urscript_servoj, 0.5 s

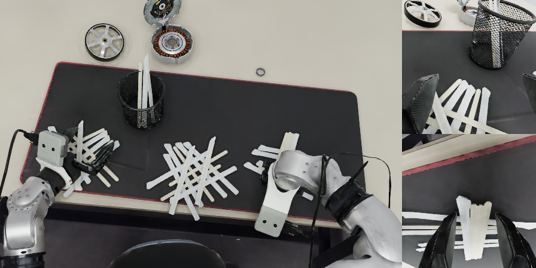R joints -42 -71 53 -2 -34 -33 65, 262 -226 16, 16 -7 -98, 43 90 1, 40. L joints -14 23 6 0 -23 33 -34, 364 128 64, 77 -58 -26, -54 -82 22, 82. Camera 0 1 861, 41 -9 -91, -10 -99 6
servoj([-0.7392, -1.2378, 0.9206, -0.0296, -0.5876, -0.5693, 1.1414]) # right
rq_move(131) # right
servoj([-0.2477, 0.4062, 0.0966, -0.0085, -0.4020, 0.5799, -0.5947]) # left
rq_move(0) # left

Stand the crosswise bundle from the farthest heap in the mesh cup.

servoj([-0.7345, -1.2396, 0.9236, -0.0420, -0.5918, -0.5615, 1.1391]) # right
rq_move(177) # right
